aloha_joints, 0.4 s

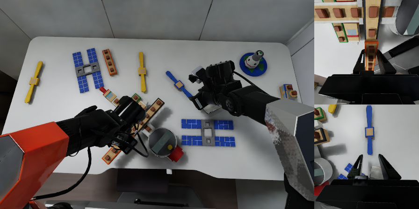R joints 20 128 -81 8 10 -17, 438 -102 68, 37 34 -87, 69 -73 0, 42. L joints -38 113 -63 33 2 0, 250 139 75, 4 -4 -100, -60 -80 0, 31. Camera 178 23 690, 32 2 -95, 8 -100 0
[-0.661, 1.968, -1.095, 0.570, 0.033, 0.008, 0.33, 0.350, 2.226, -1.405, 0.148, 0.180, -0.298, 0.44]

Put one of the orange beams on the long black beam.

[-0.666, 2.006, -1.185, 0.670, 0.038, 0.009, 0.00, 0.350, 2.226, -1.405, 0.148, 0.180, -0.298, 0.44]
